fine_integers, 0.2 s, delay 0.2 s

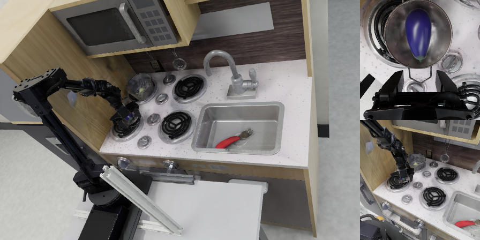R 267 91 71, 2 1 -100, 74 -67 1, 49. Camera -206 -498 700, 53 46 -72, 26 -89 -37
26748,9070,7097,28708,12738,393,4900

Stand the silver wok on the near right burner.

26515,8920,4860,28637,12860,21,754
